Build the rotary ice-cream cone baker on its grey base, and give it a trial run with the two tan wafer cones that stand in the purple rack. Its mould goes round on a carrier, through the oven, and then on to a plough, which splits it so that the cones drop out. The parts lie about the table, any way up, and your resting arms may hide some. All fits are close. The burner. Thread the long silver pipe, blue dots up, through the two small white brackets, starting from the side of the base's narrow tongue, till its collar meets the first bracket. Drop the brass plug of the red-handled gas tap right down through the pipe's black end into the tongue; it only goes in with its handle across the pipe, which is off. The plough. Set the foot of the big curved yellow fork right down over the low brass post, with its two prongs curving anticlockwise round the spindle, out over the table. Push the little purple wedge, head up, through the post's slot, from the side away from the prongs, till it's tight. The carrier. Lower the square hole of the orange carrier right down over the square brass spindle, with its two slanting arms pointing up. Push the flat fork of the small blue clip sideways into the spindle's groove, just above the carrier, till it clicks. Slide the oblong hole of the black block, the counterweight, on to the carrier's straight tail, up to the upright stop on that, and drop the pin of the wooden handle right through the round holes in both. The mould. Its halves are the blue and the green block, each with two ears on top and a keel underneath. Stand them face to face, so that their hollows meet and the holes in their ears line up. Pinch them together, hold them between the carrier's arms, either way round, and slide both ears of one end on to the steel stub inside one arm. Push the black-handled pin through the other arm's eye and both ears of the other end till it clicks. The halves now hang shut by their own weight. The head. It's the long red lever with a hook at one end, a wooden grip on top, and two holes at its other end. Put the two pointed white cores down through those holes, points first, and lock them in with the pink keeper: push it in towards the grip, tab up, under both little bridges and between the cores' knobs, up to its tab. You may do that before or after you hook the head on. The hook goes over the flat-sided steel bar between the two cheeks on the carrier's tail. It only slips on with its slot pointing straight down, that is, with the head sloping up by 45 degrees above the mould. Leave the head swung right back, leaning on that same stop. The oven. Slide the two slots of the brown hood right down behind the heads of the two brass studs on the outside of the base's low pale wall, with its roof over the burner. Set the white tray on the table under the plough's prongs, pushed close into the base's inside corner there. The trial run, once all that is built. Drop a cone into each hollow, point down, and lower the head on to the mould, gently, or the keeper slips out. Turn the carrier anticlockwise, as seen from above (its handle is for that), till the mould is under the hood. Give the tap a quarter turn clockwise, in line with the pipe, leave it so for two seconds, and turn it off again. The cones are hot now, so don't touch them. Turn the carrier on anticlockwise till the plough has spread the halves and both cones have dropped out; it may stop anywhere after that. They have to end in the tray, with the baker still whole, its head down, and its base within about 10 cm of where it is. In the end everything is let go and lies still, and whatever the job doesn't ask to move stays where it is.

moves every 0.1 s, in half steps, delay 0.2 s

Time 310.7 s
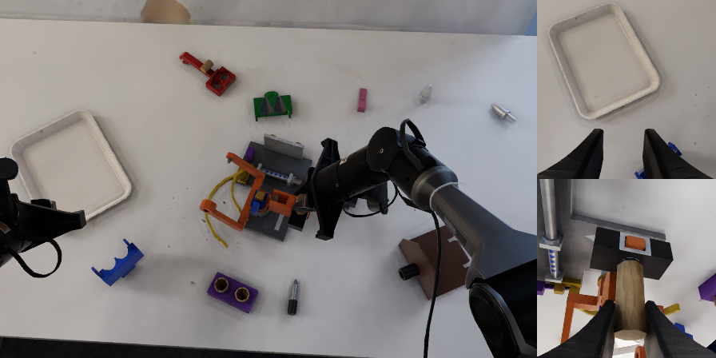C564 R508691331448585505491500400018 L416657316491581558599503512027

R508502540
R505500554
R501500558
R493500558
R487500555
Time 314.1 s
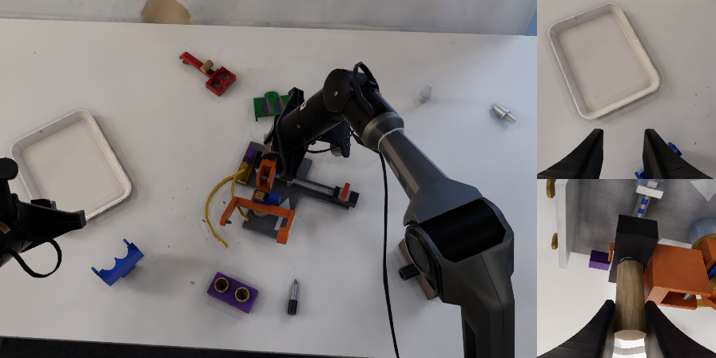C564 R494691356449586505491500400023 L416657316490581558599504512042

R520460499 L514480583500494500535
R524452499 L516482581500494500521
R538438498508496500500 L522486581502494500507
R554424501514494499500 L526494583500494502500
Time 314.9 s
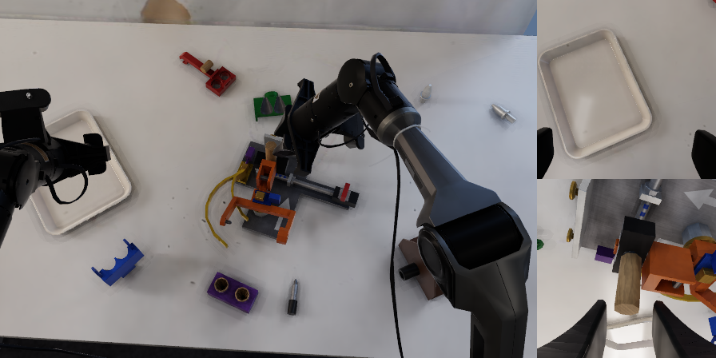C564 R502682356450586508497507400030 L421656340486583554598506516095

R568446490525484489500 L548506578504498500500
R568448490527482489500 L552510575506496500500
R567450488525482489500 L554510571506496500500
R567450488527482489500 L556514569506498500500
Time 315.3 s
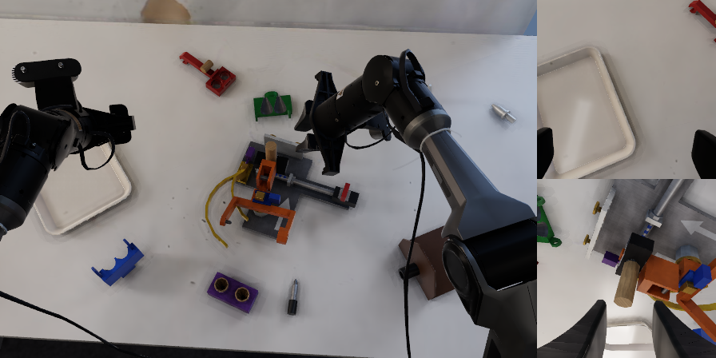C564 R511676354455588513508518402030 L428659353485583554598507517095

R567450486527484487500 L560516567508498500500
R565452487527484487500 L561516563508500500500
R563452485527484487500 L565518561508500500500
R565454485527484487500 L567520559508500500500
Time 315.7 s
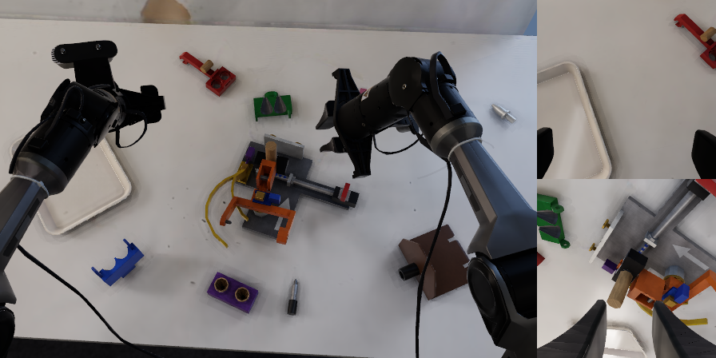C564 R520671351459589519520529406030 L437663363483581556598508518095

R565456483527484485500 L567522555508500498500
R565458481527484485500 L569526550508500498500
R563458479525484483500 L573526546508500498500
R561460479525484483500 L572526544508500498500
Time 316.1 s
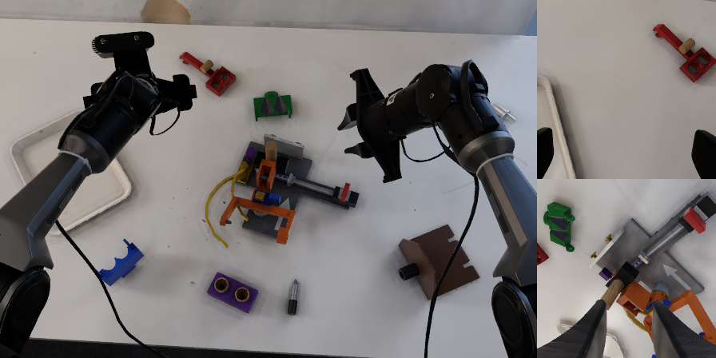C564 R528666348463589525532538413030 L447668372483580558598507518095

R561462477525484483500 L574528540508500498500
R563464473525482481500 L574530538508502498500
R561466473523484481500 L574530534508502498500
R559466471523484481500 L576532530508502498500
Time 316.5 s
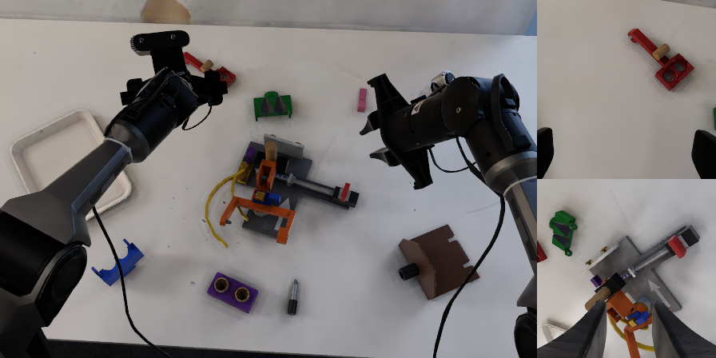C564 R537663344468590531544543421030 L459675378484578560598507517095

R559468471523484481500 L578534528508502496500
R556470469523484479500 L577534524508502496500
R556472469523484479500 L577536520510502495500
R556474467521482477500 L579538518510502495500
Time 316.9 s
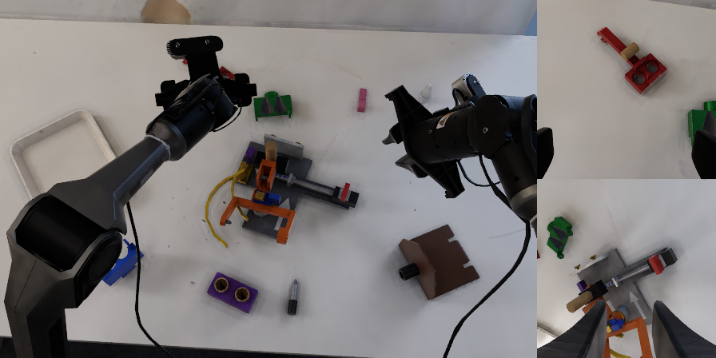C564 R545660339474589536556545431030 L470682383486577563599506516095

R554474467521484477500 L579538516508504496500
R552476465521484477500 L579538512508504496500
R552478463521484477500 L579538508508504496500
R552478463519484477500 L576538506508504496500
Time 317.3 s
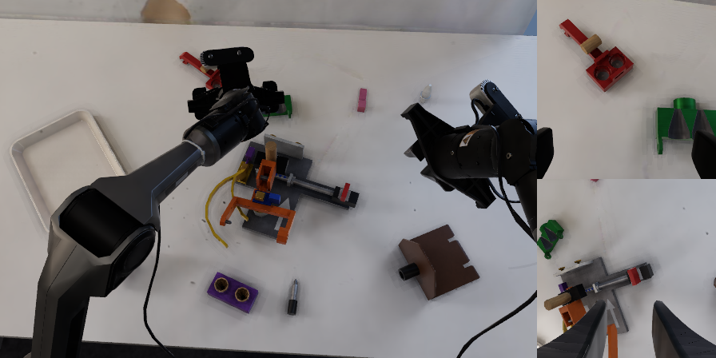C564 R552658334480589542568543441030 L482690385488575565599504514095

R554480459521482473500 L575544508508504494500
R558482453520480469500 L573546510508504494500
R546484464517484475500 L550532507508502496500
R546486462517484473500 L529522514506500498500
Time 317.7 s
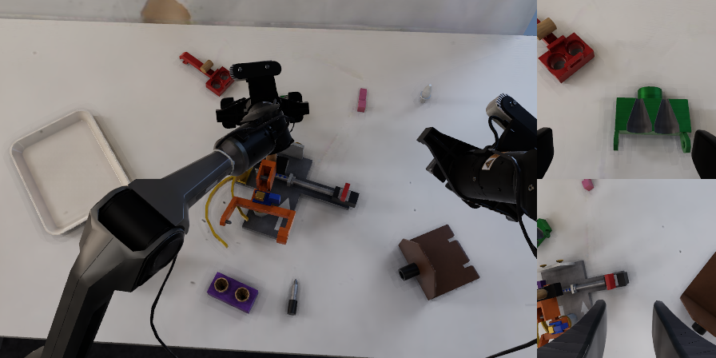C564 R559656327487587547580537452030 L493700386491573568599502511095

R550488453518482469500 L513516525
R557490445518478463500 L507512528
R555492445516478461500 L501510524
R540492462513484471500 L499502518
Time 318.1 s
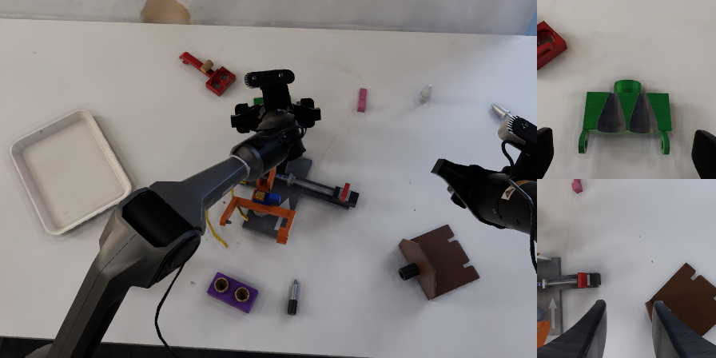C564 R566656319495586551589527464030 L497705388492572569599501510095

R534494466511486475500 L499496512
R532494468511488477500 L500492508
R530494468511488477500 L500492504
R527494475511492479500 L500492504
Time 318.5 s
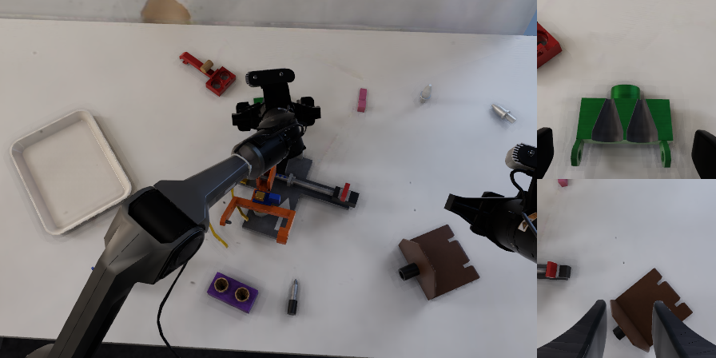C564 R571657313502584554596514474030 L497706390492571569599501510095

R523494479509494483500 L500494504
R521494481509496485500 L500494504
R519494483507494486500 L500494504
R515492485507496488500 L500494504
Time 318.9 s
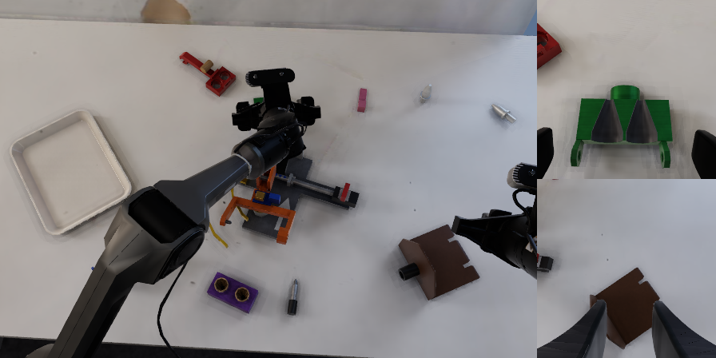C564 R574658309506583556598506480030 L497706390492571569599501510095

R515492487507496490500 L500494504
R515492485507498490500 L500494502
R513494487507498490500
R511492489508498492500
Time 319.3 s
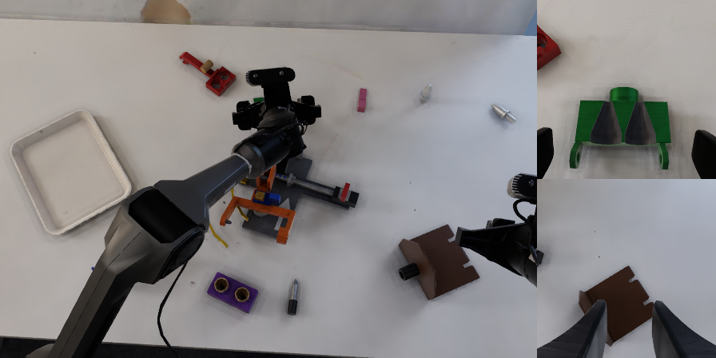C564 R576658307509582557599501483030 L497705391492571570599501510095

R510492493508498494500
R508490496508500496500
R506490498508502498500
R506490498506502500500
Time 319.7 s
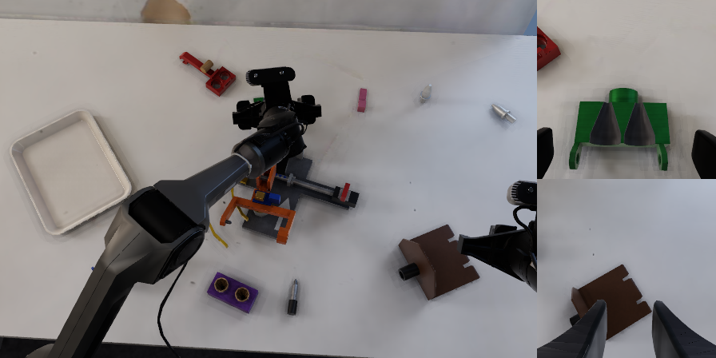C564 R576658306510581557599498485030 L497705391492571570599501510095

R506490498506502500500
R506490498506502500500
R504490498506502500500
R504490498506502500500
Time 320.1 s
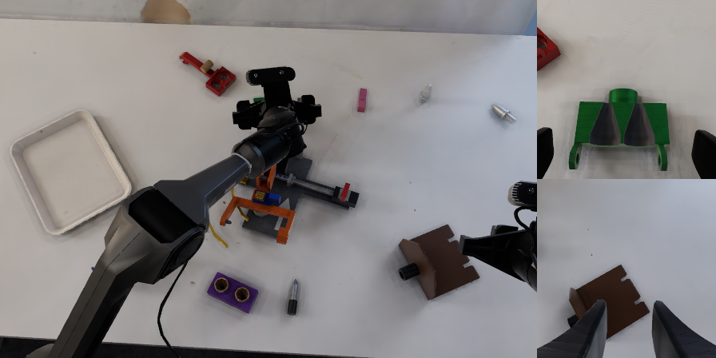C564 R577658306511581557599498484030 L498705391492571570599501510095

R504490498506502500500
R502490498506502500500
R502490498506502500500
R502490498506502500500
R504490498506502500500
R504490498506502500500 L499512512
R504490498506502500500 L495526524
R502490498506502500500 L494538532
R502490498506502500500 L492544534
R504490498506502500500 L495536526
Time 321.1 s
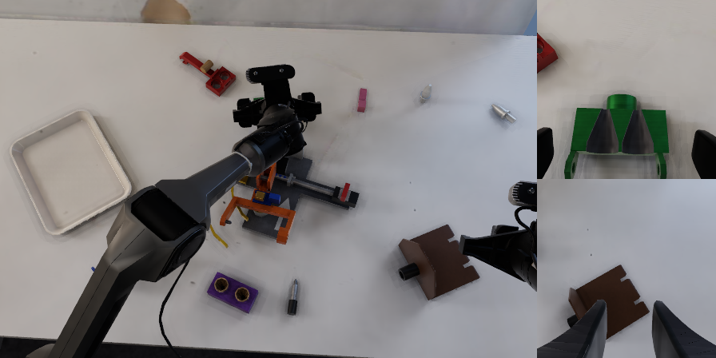C564 R577658306511581557599498484030 L497707394492571570599500511095

R504490498506502500500 L497528520
R504490498506500500500 L499518514
R502490498506500500500 L501514510
R502490498506500500500 L498510506500500500460
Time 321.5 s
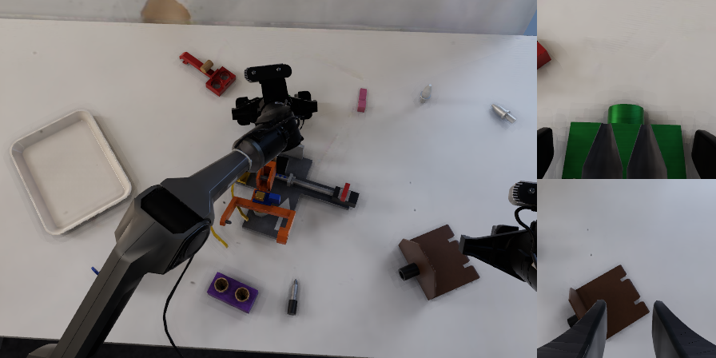C564 R577658306511581557599498484030 L496712398492571570599500511095

R502490498506502500500 L498508502500500500460
R502490498506502500500 L498506500500500500460
R502490498506502500500 L498506500500500500460
R502492498506502500500 L498506500500500500460
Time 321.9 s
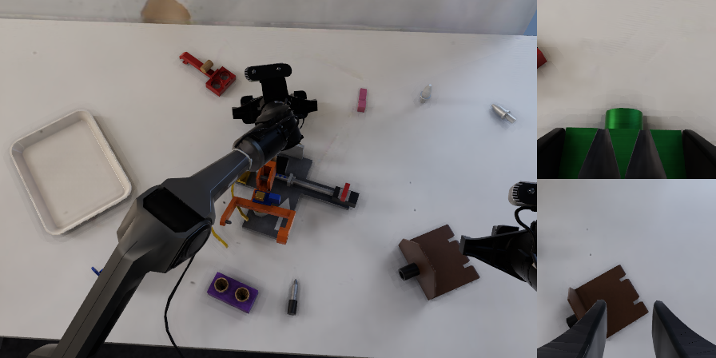C564 R577658306511581557599498485030 L496713398492571570599500511078

R502492498506502500500 L498506500500500500460
R502490498506502500500 L498484500
R504490498506502500500 L498460498
R504490498506502500500 L498450498
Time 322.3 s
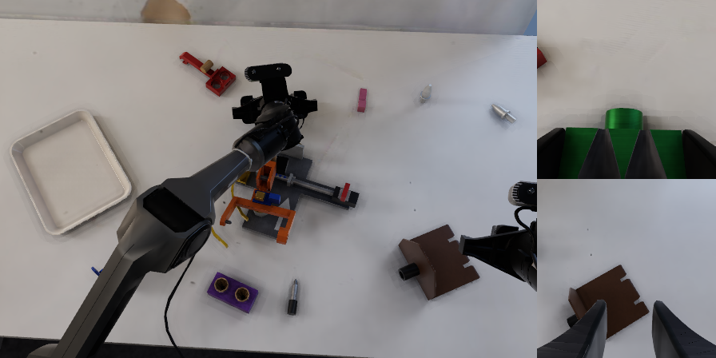C564 R577658306511581557599498484030 L496713398492571570599500511078

R504490498506502500500 L498442500
R502490498506502500500 L500446504
R502492498506502500500 L504456506
R504490498506502500500 L504466506
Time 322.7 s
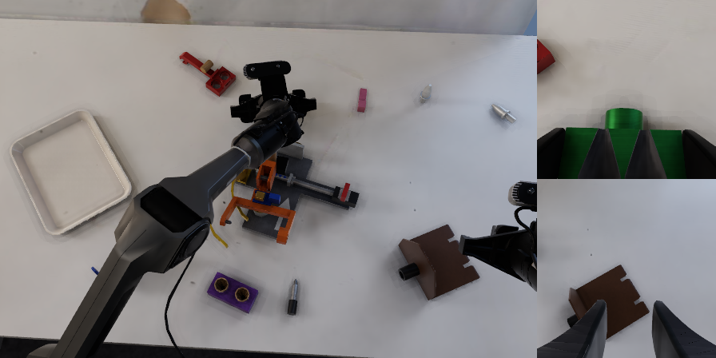C564 R577658306511581557599498484030 L496710397491573568599501512078

R504490498506502500500 L502470506
R504490498506502500500 L504470506
R502490498506502500500 L504470506
R502490498506502500500 L502470506
R504490498506502500500 L504470506
R504492498506502500500 L504470506
R504490498506500500500 L502472506
R502490498506500500500 L502472506
R502490498506500500500 L504472506
